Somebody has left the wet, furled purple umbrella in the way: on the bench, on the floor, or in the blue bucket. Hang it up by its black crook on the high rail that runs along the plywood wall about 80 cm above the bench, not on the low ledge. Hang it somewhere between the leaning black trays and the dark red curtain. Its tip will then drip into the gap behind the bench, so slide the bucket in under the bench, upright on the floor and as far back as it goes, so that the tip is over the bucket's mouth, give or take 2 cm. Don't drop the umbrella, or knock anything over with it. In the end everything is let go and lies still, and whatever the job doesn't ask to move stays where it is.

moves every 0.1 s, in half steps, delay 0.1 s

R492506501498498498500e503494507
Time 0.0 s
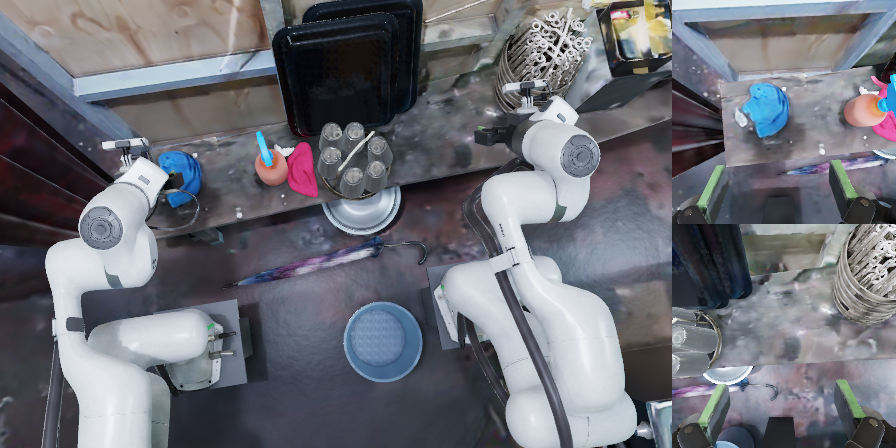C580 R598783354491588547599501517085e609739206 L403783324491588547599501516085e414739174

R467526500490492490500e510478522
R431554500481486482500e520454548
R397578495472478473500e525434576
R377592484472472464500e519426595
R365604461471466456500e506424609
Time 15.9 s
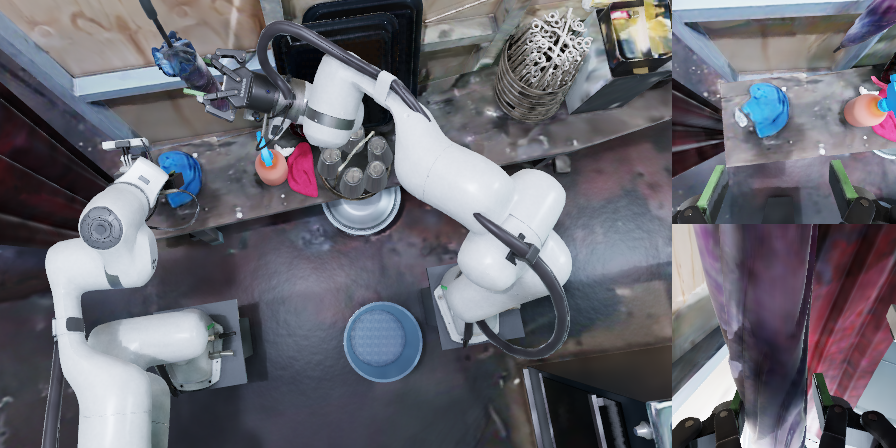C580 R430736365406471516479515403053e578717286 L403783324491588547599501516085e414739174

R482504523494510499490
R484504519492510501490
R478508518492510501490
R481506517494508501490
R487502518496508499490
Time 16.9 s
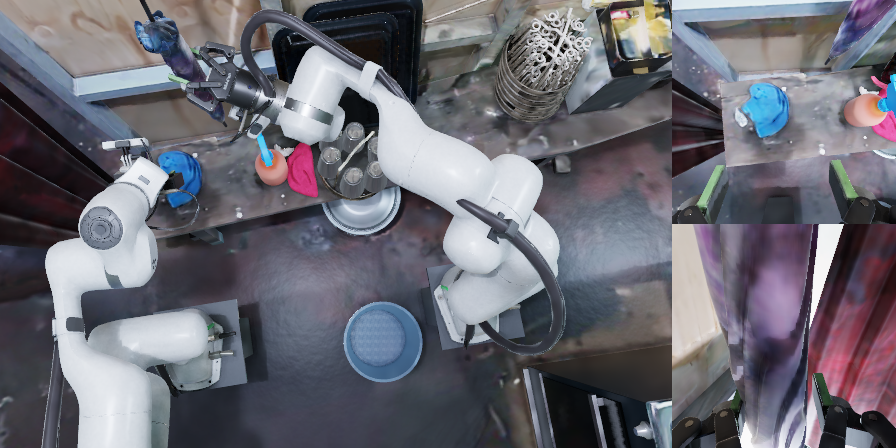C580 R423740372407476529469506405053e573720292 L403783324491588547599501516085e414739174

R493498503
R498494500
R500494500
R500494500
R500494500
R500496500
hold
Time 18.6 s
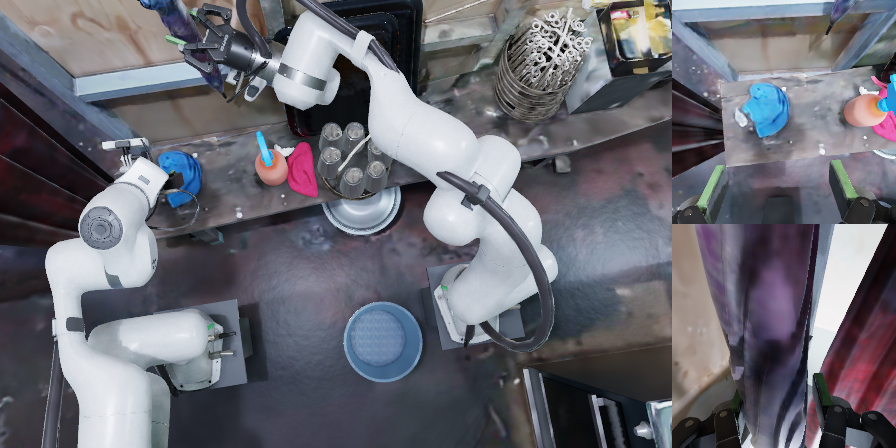C580 R421740394407476529469508405053e567729305 L403783324491588547599501516085e414739174

R494508513
R497516508
R500522502
R499516504
R499514504
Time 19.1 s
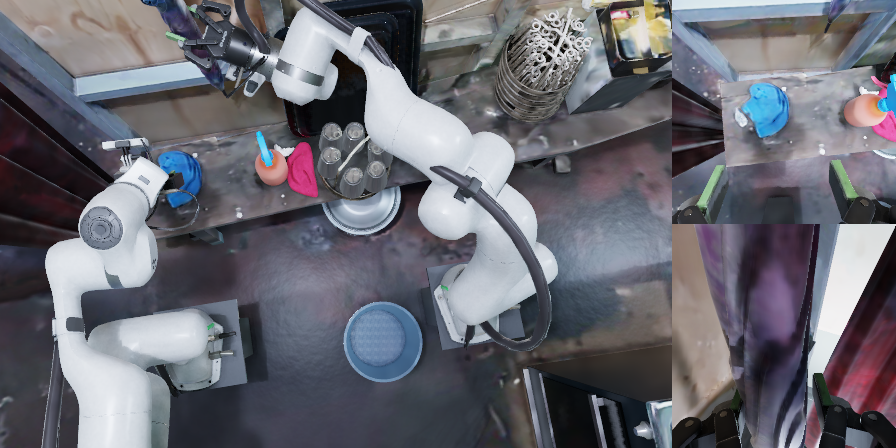C580 R420744397407477528469508405053e565732308 L403783324491588547599501516085e414739174

R499514504
R502516502
R502510502
hold
hold
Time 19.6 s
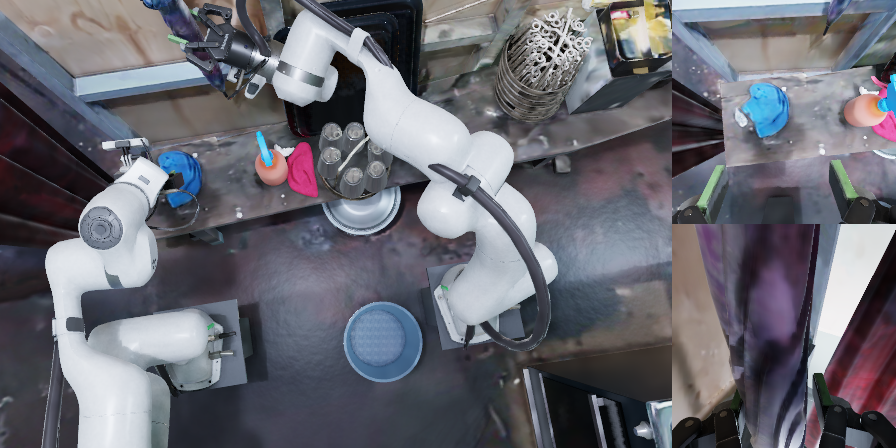C580 R420747397407477528469508405053e565732308 L403783324491588547599501516085e414739174

hold
hold
R500500500500500502533
R500500500500500502533
R500500500500500500533
R500500500500500500525
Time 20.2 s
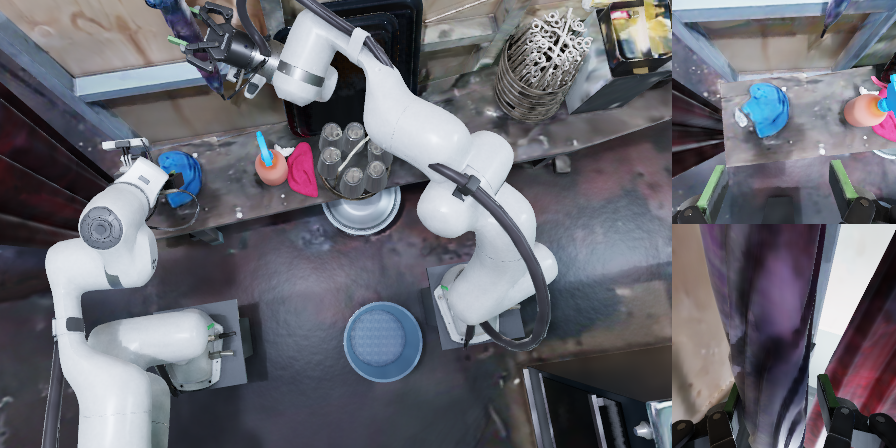C580 R420746397407476529469508405069e565732308 L403783324491588547599501516085e414739174

R500504498500500498516
R498506498500500498507
hold
hold
hold
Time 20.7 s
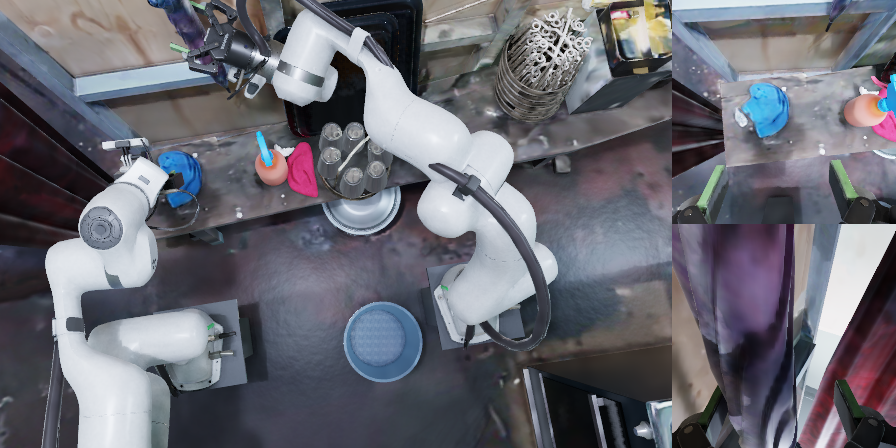C580 R420746397407476529469508405085e565732308 L403783324491588547599501516085e414739174

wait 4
R528496491
R552492483
R565490479
R539494487
R523500488
R524500492
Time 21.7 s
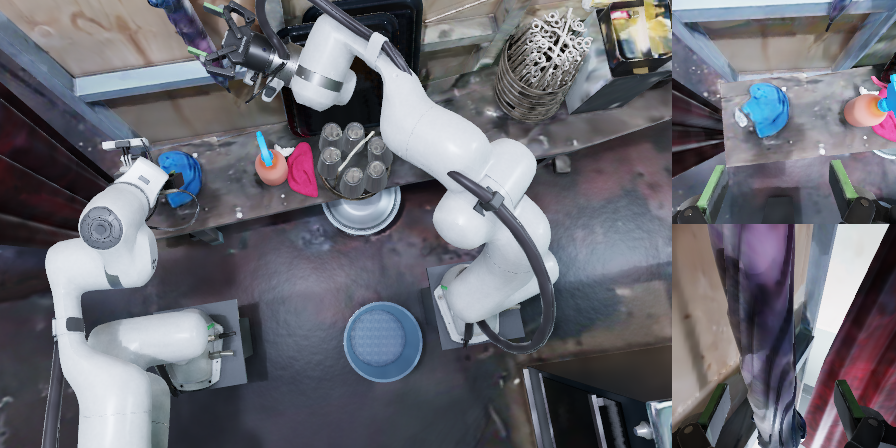C580 R430745394407477529469508405085e572725302 L403783324491588547599501516085e414739174

R532496492
R528496491
R518498491
R515500495
R515498497
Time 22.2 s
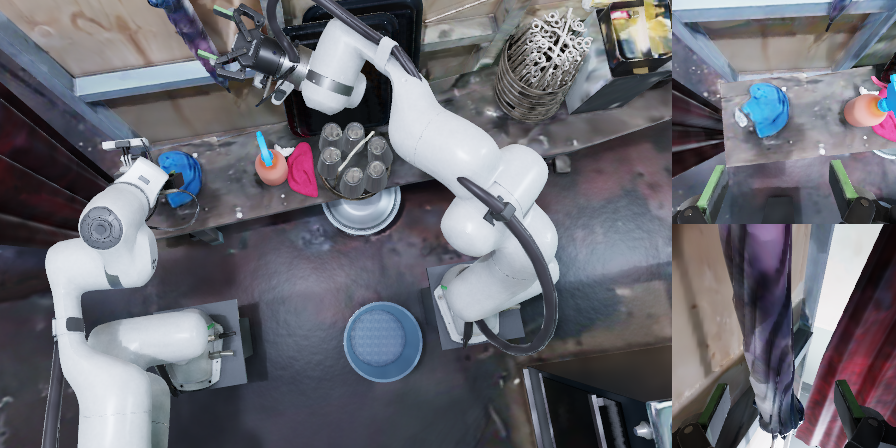C580 R436744392407477529469508405085e575722298 L403783324491588547599501516085e414739174

R515498495
R516498493
R513498496
R507500497
hold
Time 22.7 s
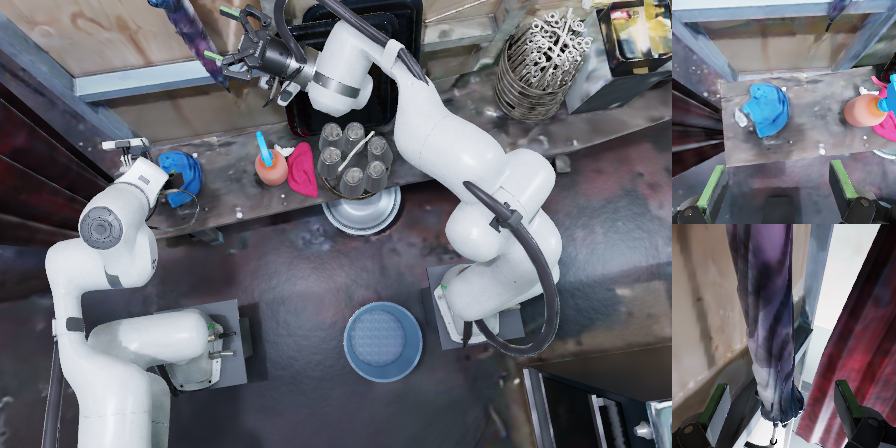C580 R439743391407477529469508405085e576721296 L403783324491588547599501516085e414739174

hold
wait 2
R509506498505500497500e505496495
R533518496515504482500e515486476
R574532493529508465500e530472447
R619540493538512450500e546462417
